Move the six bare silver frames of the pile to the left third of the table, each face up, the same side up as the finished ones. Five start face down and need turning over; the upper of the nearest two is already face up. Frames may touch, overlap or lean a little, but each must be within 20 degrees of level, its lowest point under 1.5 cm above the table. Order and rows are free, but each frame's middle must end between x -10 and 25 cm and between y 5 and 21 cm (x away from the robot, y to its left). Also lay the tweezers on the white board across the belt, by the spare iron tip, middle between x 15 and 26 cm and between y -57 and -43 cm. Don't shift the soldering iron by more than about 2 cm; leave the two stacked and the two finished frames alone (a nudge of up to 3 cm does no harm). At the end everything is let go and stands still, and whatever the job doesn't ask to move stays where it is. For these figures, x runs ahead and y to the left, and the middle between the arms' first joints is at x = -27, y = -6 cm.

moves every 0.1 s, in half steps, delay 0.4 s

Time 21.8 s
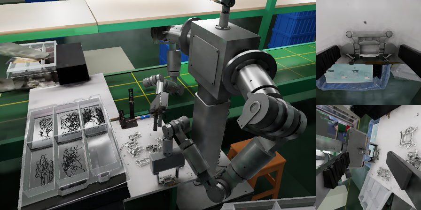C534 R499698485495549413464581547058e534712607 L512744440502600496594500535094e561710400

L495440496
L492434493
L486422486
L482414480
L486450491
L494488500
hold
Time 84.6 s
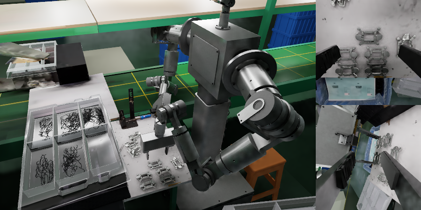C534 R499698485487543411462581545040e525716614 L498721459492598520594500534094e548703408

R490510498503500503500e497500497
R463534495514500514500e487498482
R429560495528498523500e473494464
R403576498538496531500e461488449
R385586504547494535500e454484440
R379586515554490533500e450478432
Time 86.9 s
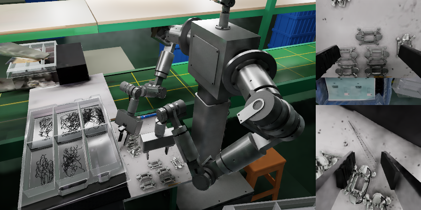C534 R448740496470590467425500567040e503704586 L499721459493598520594500534094e548703409

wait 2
R498500499497498503495
R496500499494496504495
R496502500494494504491
R494500498494494504491
R494500498494496504491
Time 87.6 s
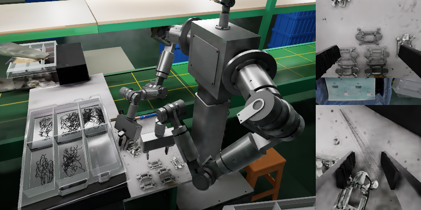C534 R447744495470589466425500566036e504705588 L499721459493598520594500534094e548703409

R496500499496496505492
R496502500496496505491e490510520
R494502498494496504492e490510522
R496502500497498503493
R499500502500498500494
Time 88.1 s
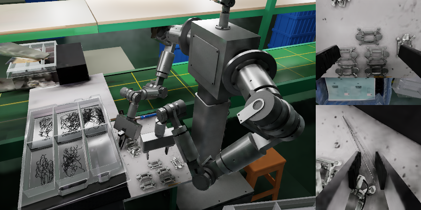C534 R446744495468586460422500563020e504707592 L499721459493598520594500534094e548703409

R502500501500500500495
R500502500500500500495
R500502500500500500495
R500500500500500500495
R502500501500500500495
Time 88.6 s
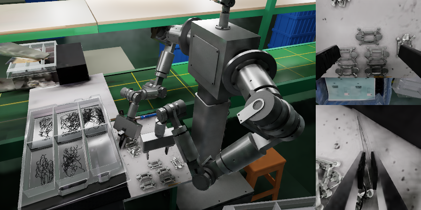C534 R445743494467584457421500561008e503709594 L499721459493598520594500534094e548703409

R502484501500500500505
R502468501
R511458504
R521456508500496500500
R534456511500492500500
R545454517500490500500
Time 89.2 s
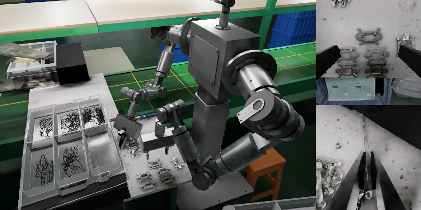C534 R446740495467584457421500561008e503708594 L499721459493598520594500534094e548703409

R549454518500490500500
R546454519500490500500
R526450533498482499500
R509444546496474499500
R485444558494470500500
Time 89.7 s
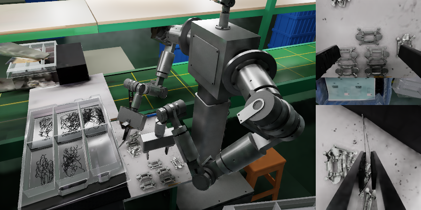C534 R455728499470585456417500556008e504708594 L499721459493598520594500534094e548703409

R471444566492468499500e428504539
R465444570492468499500e421500539
R463442570491466501500
R466442568489466500500
R466444568487468500500
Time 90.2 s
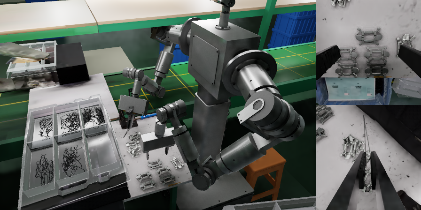C534 R457714511484583446406503533008e496709599 L499721459493598520594500534094e548703409

R465444570487468501500
R465442570486470503500
R468442569486470503500
R468442569484470503500
R466442568482470502500
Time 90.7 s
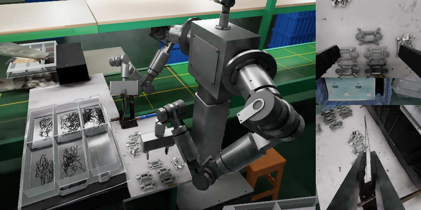C534 R450698530504577436400505499007e478707608 L499721459493598520594500534094e548703409

R466442568482470502500
R481466540490484503500
R492492510e488496515
hold
hold
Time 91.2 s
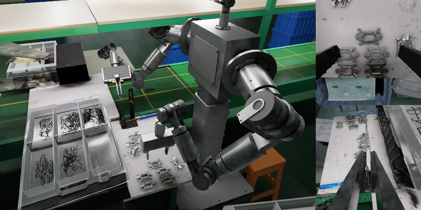C534 R442682549524566429405500469007e464702615 L499721459493598520594500534094e548703409

hold
hold
R486520510503502499500e504506517
R450574541509508499500e515522563
R416638588519516501500e531534618
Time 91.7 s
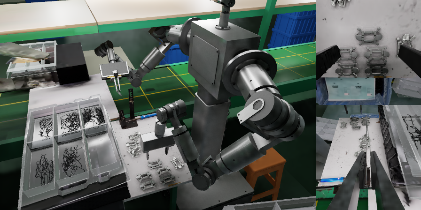C534 R441681550523566428405499468007e461701622 L499721459493598520594500534094e548703409

R400682636528518504500e540530651
R407688668533514508500e544516657
R429660668533510508500e537502635
R460600619522506504500e525496586
R488538549508502501500e511498534
R498506510
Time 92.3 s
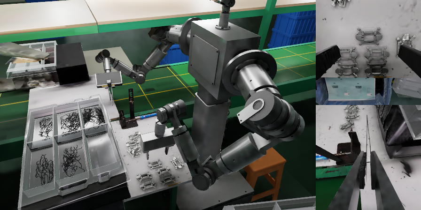C534 R420718577513579440402500480007e466706643 L499721459493598520594500534094e548703409

hold
hold
hold
R501512498
R501524498
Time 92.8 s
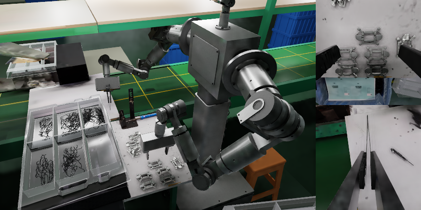C534 R414730591510585448402500482007e471706658 L499721459493598520594500534094e548703409

R502528501
R502528501
R500530500
R500518500
R502504501
hold
R500500500501500503523
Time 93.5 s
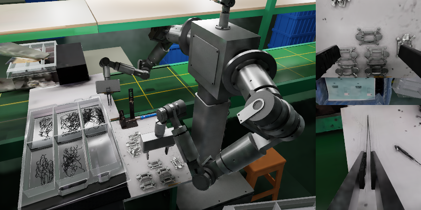C534 R414737591509585447402500482007e473707659 L499721459493598520594500534094e548703409

R500500500501500503523
R501500498500500500507
hold
hold
hold
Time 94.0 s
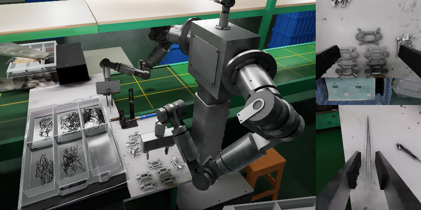C534 R414737591509585448402499482030e474707659 L499721459493598520594500534094e548703409

R500486500
R500472500
R498454506
R496442511
R490430515
R489422519
R491454512
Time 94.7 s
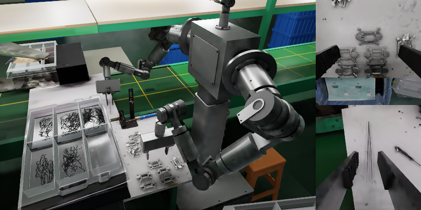C534 R415732592509585448402500482030e471706659 L499721459493598520594500534094e548703409

R495488502
hold
hold
hold
hold
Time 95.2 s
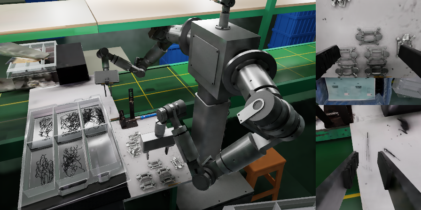C534 R413719595509585448402499482030e465703659 L499721459493598520594500534094e548703409

hold
hold
hold
hold
hold
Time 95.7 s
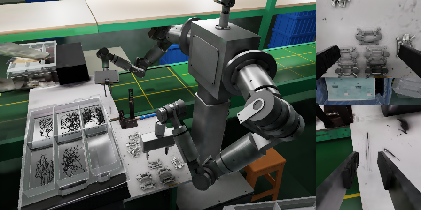C534 R413719595509585448402499482030e465703659 L499721459493598520594500534094e548703409

hold
hold
hold
hold
hold
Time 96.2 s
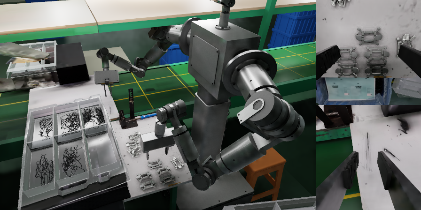C534 R413719595509585448402499482030e465703659 L499721459493598520594500534094e548703409

done
